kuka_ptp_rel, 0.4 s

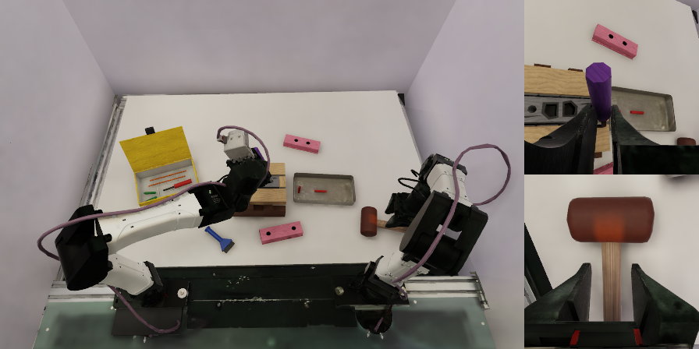R joints -30 87 56 -64 2 72, 198 -391 67, -9 2 -100, 97 -21 -9, 45. L joints -60 82 59 -2 -42 -46, 294 -6 223, 92 -23 -33, -7 -89 44, 15. Camera -177 -4 944, 52 0 -85, -1 -100 0

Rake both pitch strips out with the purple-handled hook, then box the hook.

R: GRIP(45.5)
L: PTP_REL {A1 0.29, A2 15.31, A3 -8.52, A4 29.12, A5 -1.61, A6 -2.93}
L: GRIP(0.0)
